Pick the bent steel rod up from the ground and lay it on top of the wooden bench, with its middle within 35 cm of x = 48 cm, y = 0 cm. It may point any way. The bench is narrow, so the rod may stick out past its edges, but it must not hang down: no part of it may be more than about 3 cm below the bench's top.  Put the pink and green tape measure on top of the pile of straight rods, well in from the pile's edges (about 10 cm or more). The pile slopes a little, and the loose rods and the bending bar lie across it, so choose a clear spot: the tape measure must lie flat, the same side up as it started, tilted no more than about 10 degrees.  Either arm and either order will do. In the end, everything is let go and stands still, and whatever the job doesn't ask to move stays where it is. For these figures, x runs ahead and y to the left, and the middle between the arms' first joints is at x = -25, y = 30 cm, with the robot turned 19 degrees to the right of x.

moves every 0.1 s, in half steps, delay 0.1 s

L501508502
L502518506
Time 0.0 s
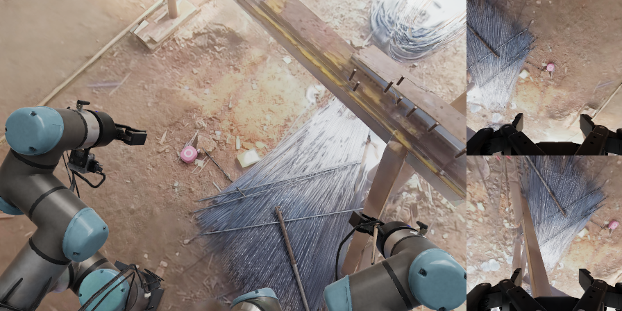C568 R581698289515588544408496539088 L437692347520587546408501539088

L503542514496502501500
L504564522494502502500
L507598534491504505500
L510626543490506506500
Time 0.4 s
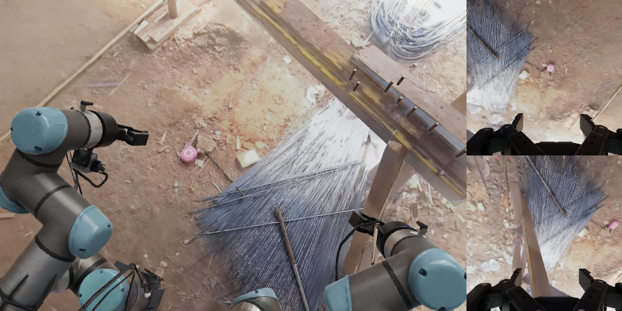C568 R581698289515588544408496539088 L437698349520587544408501539088

L512656553488506507500
L514676559486508508500
L514690563486508508500
L514698563486508509500
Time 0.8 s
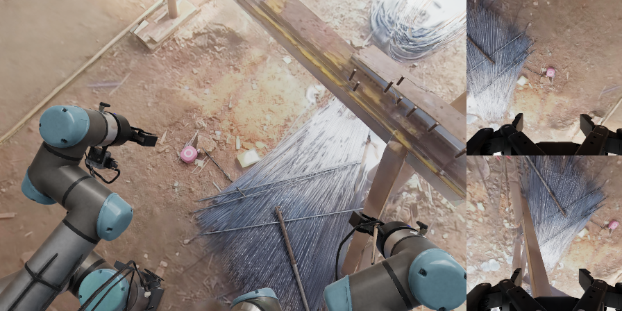C568 R581698289515588544408496539088 L439716356518590539409500542088

L512700564486508509500
L512702564485508510500
L512704566485508510500
L512704566484508508500
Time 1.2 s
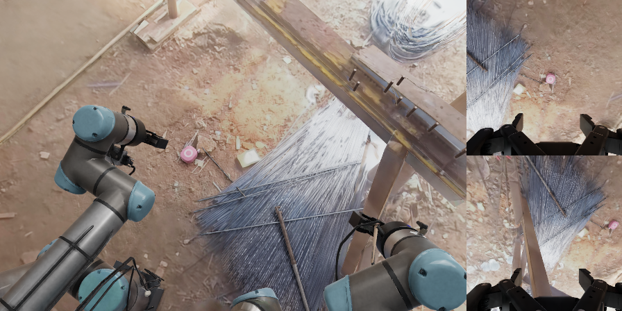C568 R581698289515588544408496539088 L441740364516593533411499545088

L512704566484508508500
L512704566484508508500
L512704564484508508500
L514704563484508508500
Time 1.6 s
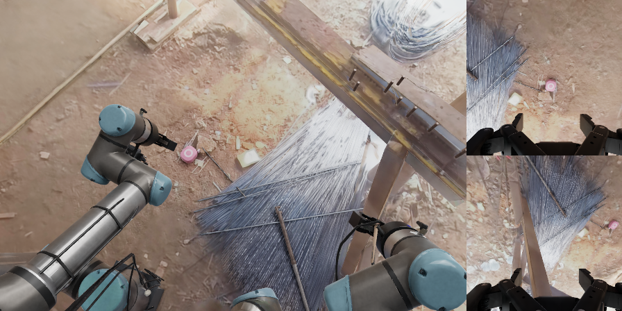C568 R581698289515588544408496539088 L443765372513596526412499548088

L514704563485508510500
L514704565485508510500
L515702567486508509500
L513702568486508508500
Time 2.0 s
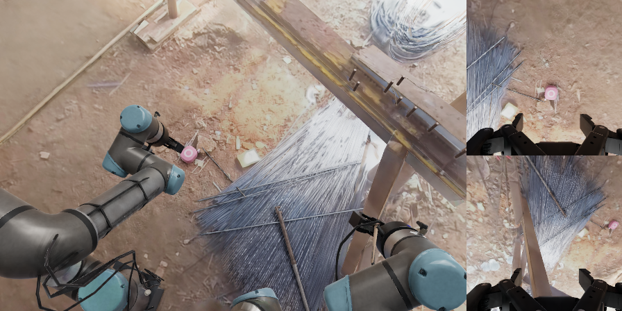C568 R581698289515588544408496539088 L445789380510598520414499551088

L513702568486508508500
L513702568486508508500
L513704568484508508500
L515704567485508510500
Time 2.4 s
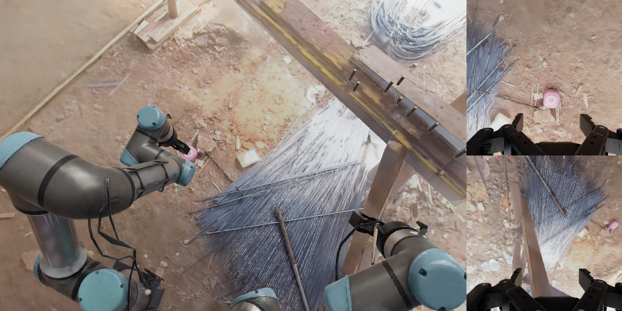C568 R581698289515588544408496539088 L446813388507599513416499554088

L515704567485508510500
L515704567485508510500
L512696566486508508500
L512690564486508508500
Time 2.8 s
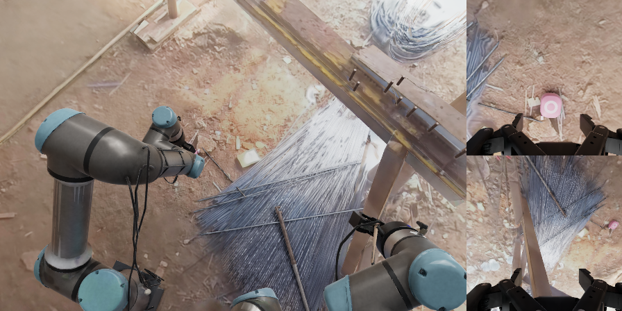C568 R581698289515588544408496539088 L448837396503600506418499557088

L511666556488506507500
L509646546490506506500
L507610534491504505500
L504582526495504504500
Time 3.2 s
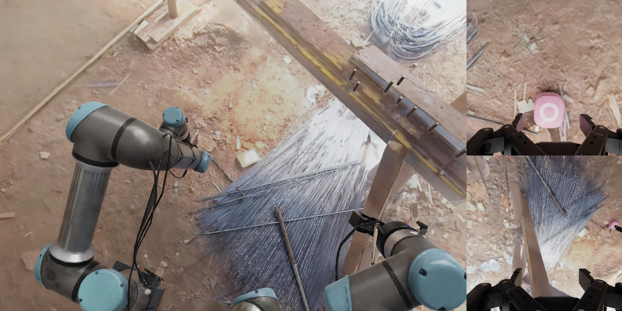C568 R581698289515588544408496539088 L450857403501600501419500559088

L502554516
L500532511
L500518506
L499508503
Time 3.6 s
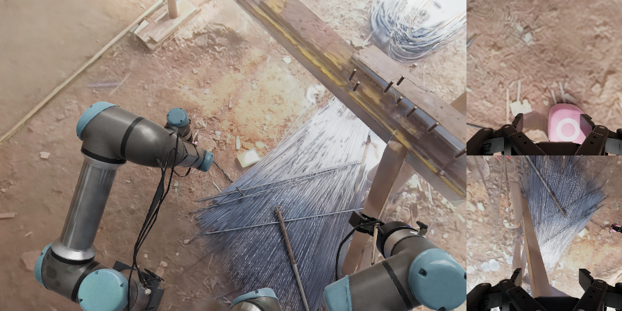C568 R581698289515588544408496539088 L450863405500600500420500560088

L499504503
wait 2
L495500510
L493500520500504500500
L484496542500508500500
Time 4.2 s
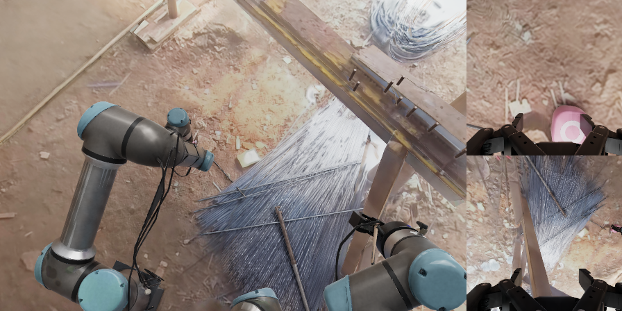C568 R581698289515588544408496539088 L450863406500600500420500560088

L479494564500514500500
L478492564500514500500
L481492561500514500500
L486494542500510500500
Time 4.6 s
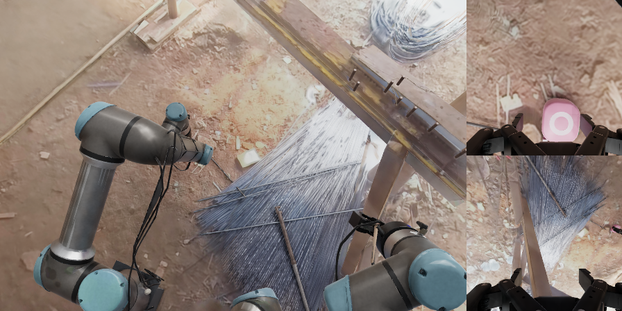C568 R581698289515588544408496539088 L448862412500600500423500564088

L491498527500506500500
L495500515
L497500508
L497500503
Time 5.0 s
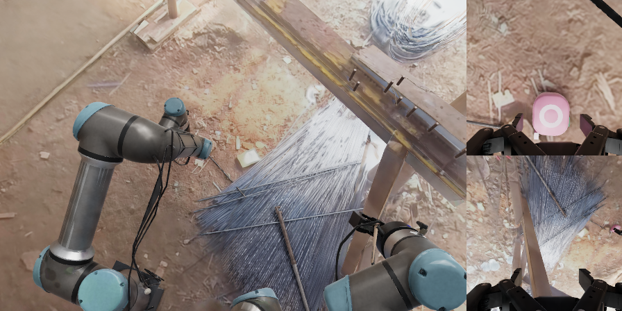C568 R581698289515588544408496539088 L447862416500600500425500566088

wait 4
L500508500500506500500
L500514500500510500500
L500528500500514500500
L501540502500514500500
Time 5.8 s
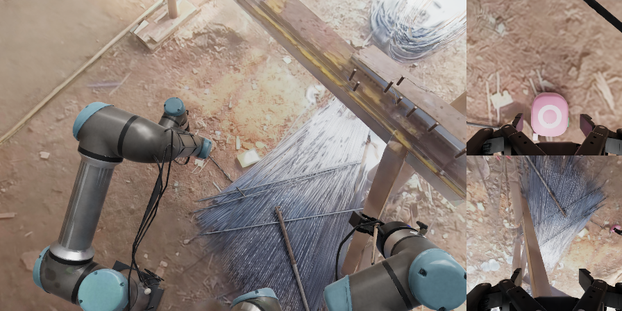C568 R581698289515588544408496539088 L447863416500600500427500568088

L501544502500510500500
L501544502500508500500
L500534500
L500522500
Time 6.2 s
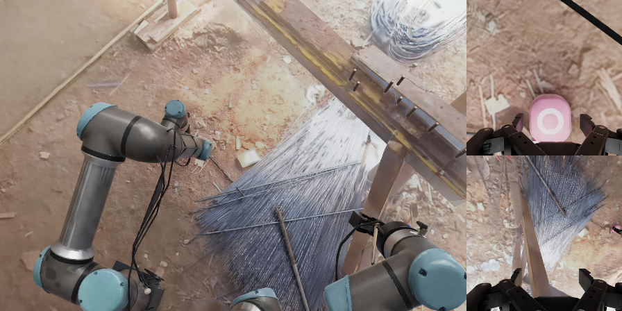C568 R581698289515588544408496539088 L447868416500600500430500571088

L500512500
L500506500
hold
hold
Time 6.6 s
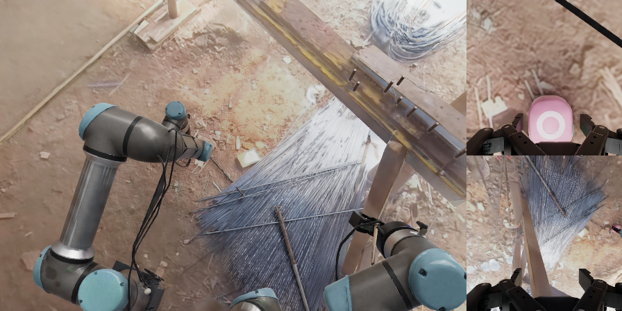C568 R581698289515588544408496539088 L447870416500600500431500572088

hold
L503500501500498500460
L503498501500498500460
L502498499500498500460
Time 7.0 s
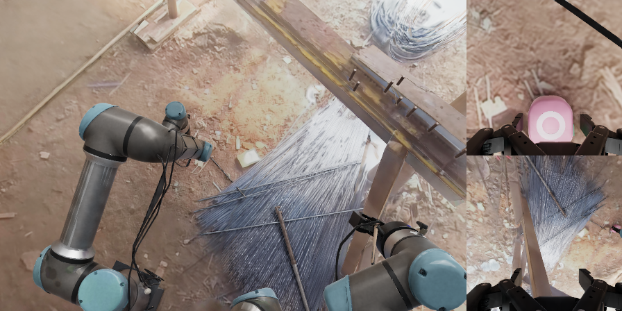C568 R581698289515588544408496539088 L447870416500600500430500572087

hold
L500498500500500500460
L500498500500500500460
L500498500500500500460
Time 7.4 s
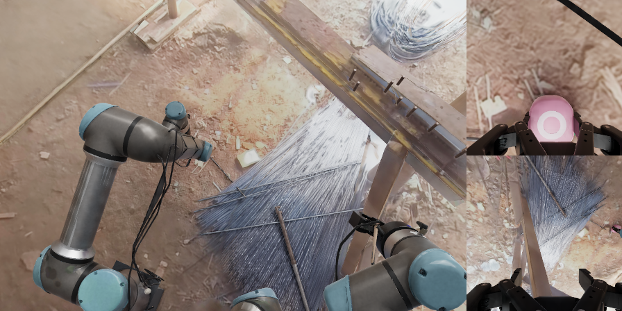C568 R581698289515588544408496539088 L447870416500600500430500572064

L502490499500500500460
L504482499
L507454495
L509430495
L518394491
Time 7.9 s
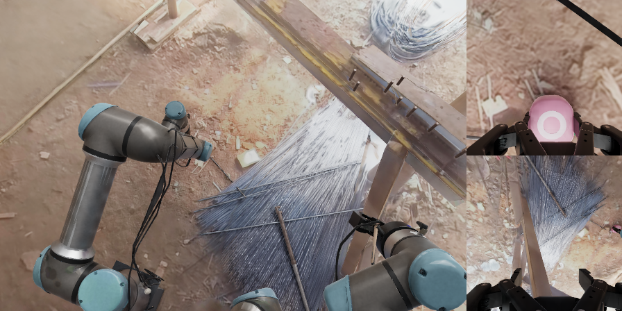C568 R581698289515588544408496539088 L447867416500600500430500572064

L527366487
L561360470499502498490
L594362455
L631394435499502496490
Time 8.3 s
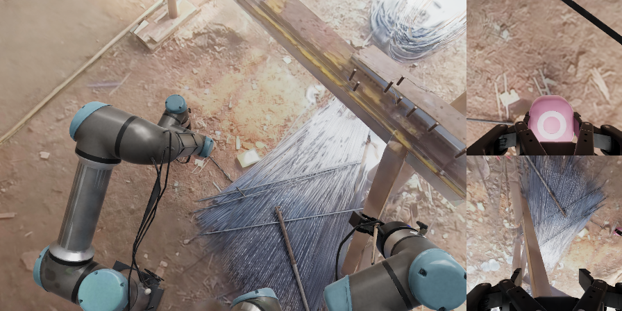C568 R581698289515588544408496539088 L451852414500600500430500572064

L659424422499504496490
L675454414500504496490
L685476407500504494490
L689488406500504494490
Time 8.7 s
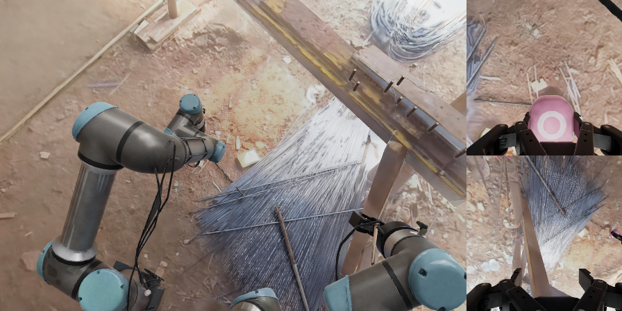C568 R581698289515588544408496539088 L470844405502600500431501573064

L693496405500504494490
L693498405500504494490
L694500404500504494490
L694502404500504496490
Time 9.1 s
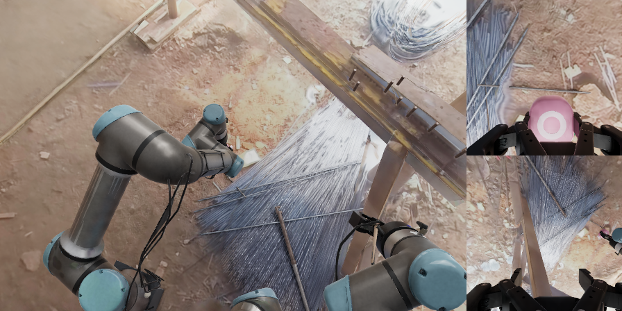C568 R581698289515588544408496539088 L493843394504600500433503574064

L694504404500504496490
L694504404500504496490
L694504404500504494490
L694504404500504494490
